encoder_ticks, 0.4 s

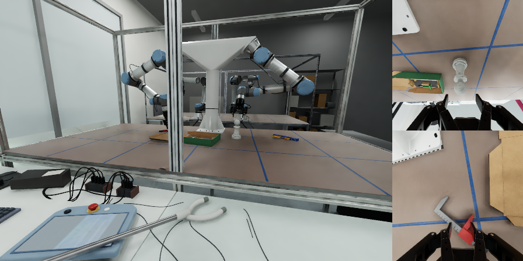R joints 12 -110 120 -52 105 2, 153 -399 45, -12 9 -99, 98 -15 -14, 50. L joints 10 -83 -137 -94 -39 88, 247 263 180, 67 -8 -74, 10 99 -1, 75. Camera 1688 256 341, -95 -23 -20, -24 97 0
2181,802,3416,1459,3245,2073,50,2163,1102,489,982,1603,3044,75

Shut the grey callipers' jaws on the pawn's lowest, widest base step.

2276,793,3345,1570,3386,1688,50,2163,1102,489,982,1603,3044,75
